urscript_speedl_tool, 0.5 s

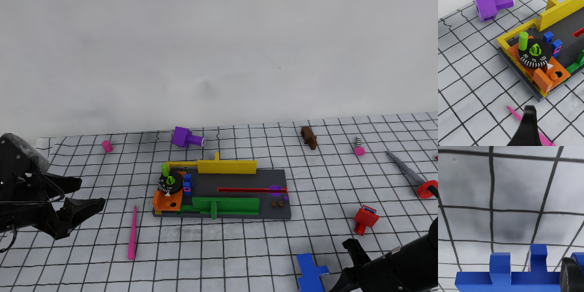R 185 522 127, -49 87 -6, 12 -1 -99, 12. L -235 372 250, 49 63 60, 78 -1 -63, 61. Camera 577, -3 72 69, 100 4 0

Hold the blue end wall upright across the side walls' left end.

speedl(in_tool([-0.002, 0.001, 0.001, 0.00, 0.00, 0.00]), a=5) # right
rq_move(255) # right
speedl(in_tool([0.000, 0.000, 0.000, 0.00, 0.00, 0.00]), a=5) # left
rq_move(101) # left
